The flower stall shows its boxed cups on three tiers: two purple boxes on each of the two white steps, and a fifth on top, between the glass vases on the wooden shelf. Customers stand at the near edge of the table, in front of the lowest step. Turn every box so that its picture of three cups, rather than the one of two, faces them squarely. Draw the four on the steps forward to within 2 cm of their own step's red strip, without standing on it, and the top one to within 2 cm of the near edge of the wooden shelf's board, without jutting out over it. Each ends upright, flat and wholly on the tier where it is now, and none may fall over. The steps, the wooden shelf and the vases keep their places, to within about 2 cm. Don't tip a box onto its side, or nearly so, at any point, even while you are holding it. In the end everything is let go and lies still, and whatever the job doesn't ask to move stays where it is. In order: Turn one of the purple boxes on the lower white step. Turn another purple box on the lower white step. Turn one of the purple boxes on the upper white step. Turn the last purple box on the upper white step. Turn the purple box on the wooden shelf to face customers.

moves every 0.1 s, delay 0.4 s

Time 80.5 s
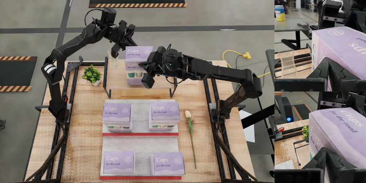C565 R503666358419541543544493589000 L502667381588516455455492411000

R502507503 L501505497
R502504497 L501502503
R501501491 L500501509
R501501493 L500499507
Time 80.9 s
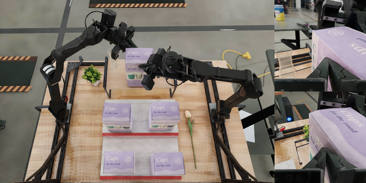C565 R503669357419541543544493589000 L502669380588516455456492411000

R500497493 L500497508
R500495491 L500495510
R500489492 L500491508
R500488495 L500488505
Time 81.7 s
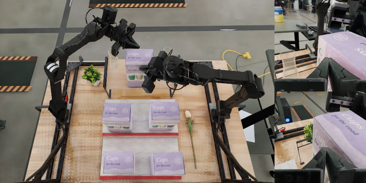C565 R504665354420540546547492588000 L502665383587515453453492412000

R500486499 L500488502
R504493498500499500500 L496491500501498501500
R508497498500498501500 L490492499501496501500
R511500498499497500500 L488493499501495501500
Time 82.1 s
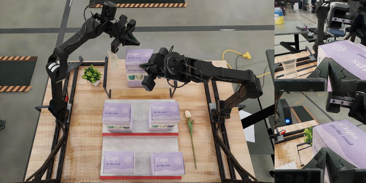C565 R503660354420540546547492588000 L502660383587515452453492412000

R510500498499496500500 L488494500500495501500
R511500497500496500500 L489496498500496502500
R512500497500497501500 L488496496500496502500
R512499497500497501500 L488496495501495501500
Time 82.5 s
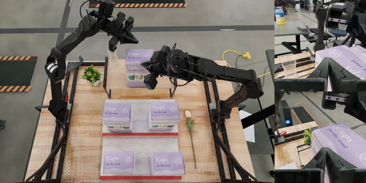C565 R506657354419539545546493589000 L499656383588516455456493410000

R511499497500497501500 L489497496501495501500
R511499498500497500500 L489498495501495501500
R512500498500496500500 L488498494500495502500
R513500497499496500500 L488499493500495502500
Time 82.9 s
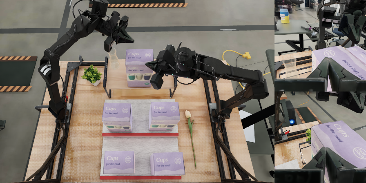C565 R511657354417538542543494590000 L495653380590518460461493408000

R512501497499497500500 L489498494501495501500
R511500497500497501500 L489500493501495501500
R512500497500497501500 L489500494500495501500
R512500497500496501500 L489501493500495502500
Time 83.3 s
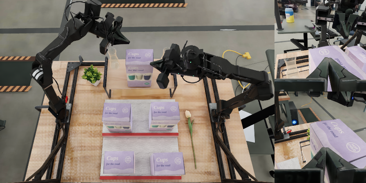C565 R516656353415538538539495592000 L490652377592520466467494406000

R511499497500497501500 L489500493500496502500
R511500497500497500500 L489500493501495501500
R512501497499497500500 L489501492500495501500
R512501498500497501500 L489501492500495501500
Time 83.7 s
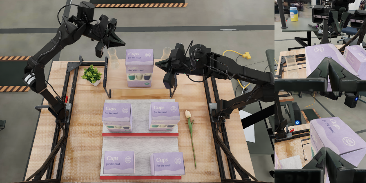C565 R521655353414536535536496593000 L485651374594521472472494404000

R511500497500497501500 L490501493500496501500
R511500497500497501500 L490502493500496501500
R512500496500497501500 L489502493501495501500
R512502496500497501500 L489501492501495501500
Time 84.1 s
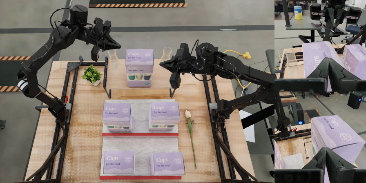C565 R526655352412536532533497594000 L481650370595523477478495403000

R511500497500497501500 L490501493500495501500
R511500497500496501500 L490502492500495501500
R511500496500497501500 L489503492500495501500
R511501496499497500500 L489502492500496500500
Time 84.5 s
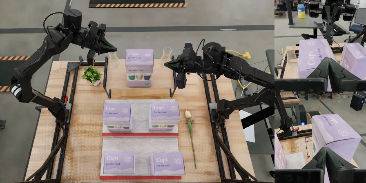C565 R530655351410534529530497595000 L477650367596524483483496402000

R511501496499497501500 L489502493500496500500
R511501497 L489503493500495501500
R511501496500497501500 L489503493500495501500
R511501495500497501500 L489503492500495500500
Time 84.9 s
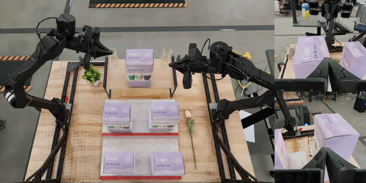C565 R535655351409533526527498596000 L472651363596524488488496401000

R511502496500497501500 L490503493500496500500
R510501495500497501500 L490502493500496500500
R511501496 L489503492500496500500
R511501495500497501500 L488503492501495500500
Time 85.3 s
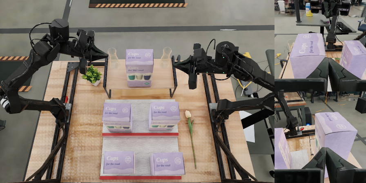C565 R540655350408531522523499597000 L468651359597525493494497400000

R511502496 L489503493500495500500
R510501496500497501500 L489503493500495500500
R510501495499497501500 L489504493500496500500
R510501495 L489504493500496500500
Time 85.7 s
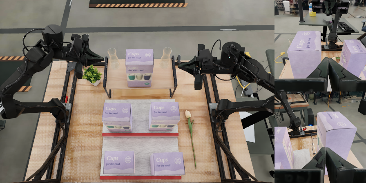C565 R544654349407529521521499598000 L463652355597524498499498400000

R509502495500498501500 L490504494500496500500
R506501496 L494502497
R505502497500498501500 L495502498500497500500
R506501496 L493503496
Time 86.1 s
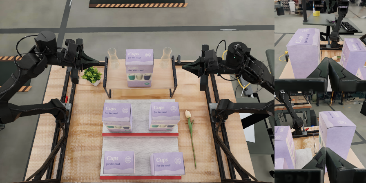C565 R548655347406528517518500598000 L459652352597524503504498400000

R507501497 L492504496500497500500
R506500496500498501500 L493503497500497500500
R505501496 L494502497
R505501497 L495502497500497500500
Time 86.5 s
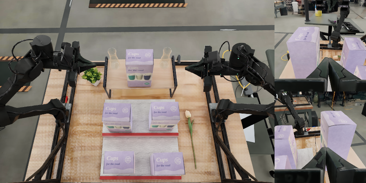C565 R551655346405526516517500599000 L456653349597524507507499400000

R504501497 L495502498
R502501497 L497502499
R502501497499499501500 L497502500
R503501497 L497502499500498500500
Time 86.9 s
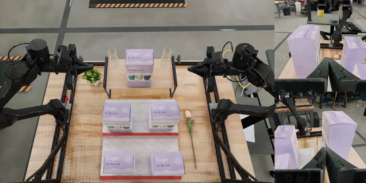C565 R553655345404525515516501599000 L454654347597523509509499400000

R503501498 L496502499
R503501498500498500500 L496502499
R503501498 L496501499500498499500
R503502497 L497502499
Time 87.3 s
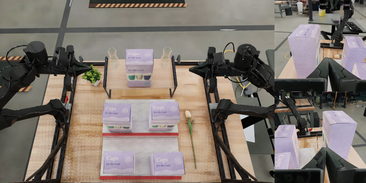C565 R554655345404525515516501599000 L452654346597523510511499401000

R503501496 L496502499
R503501497500499501500 L496502499500498500500
R503501498 L496502498
R503502498 L496502498500498500500
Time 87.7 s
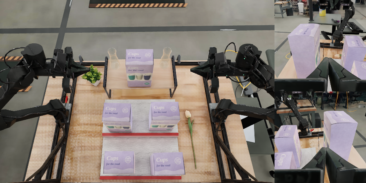C565 R556655344404524514514501599000 L451654345597523512513499401000

R503501497 L497502500
R502501498
L499501502
hold
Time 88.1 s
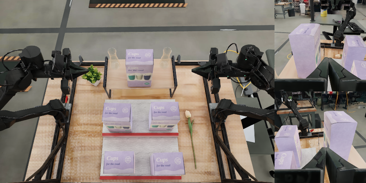C565 R557655344404523514515501599000 L449655344597522513514500401000

hold
R500500498
hold
hold
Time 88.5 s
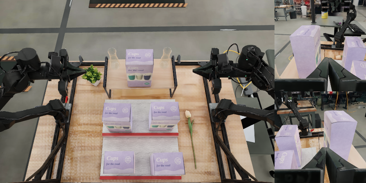C565 R558655344404523514514502599000 L447654343597520515515501401000

hold
hold
R501499500500500500540 L499499500500500500540
R503497500500499500540 L497497500500500500540
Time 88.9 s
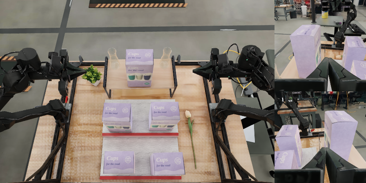C565 R558655343404523513514502599000 L447654343597521515515501401000

R505495500500500500540 L495494500500499500540
R506494500500500500540 L494493500500500500540
R506493500500500501540 L494493499500500500540
R505494500500500500526 L495494500500500500526
R504495499500500500510 L496495500500500500510
R504496499 L496495501
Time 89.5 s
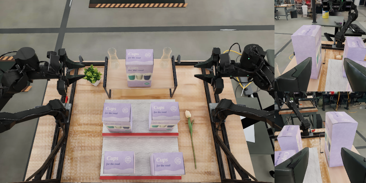C565 R559653343404523513514502599055 L446652344597521516516500401056

R502497500 L498497500
hold
hold
hold
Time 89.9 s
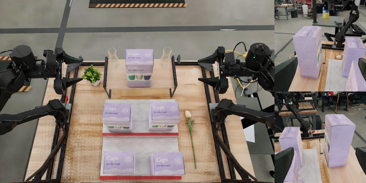C565 R562651342403521513514501599081 L444651343597521516516500401081

hold
hold
hold
hold
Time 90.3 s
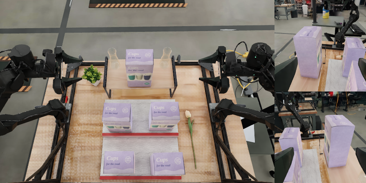C565 R562650342403521513514501599081 L444650344596521516516500401081

hold
hold
hold
hold
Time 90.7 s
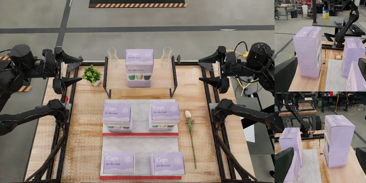C565 R562650342403521513514501599081 L444650344597521516516500401081

hold
hold
hold
hold
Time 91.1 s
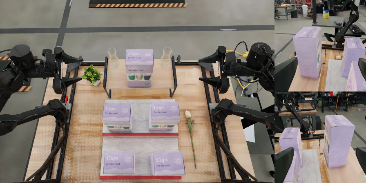C565 R562650342403521513514501599081 L444650343597521516516500401081

done
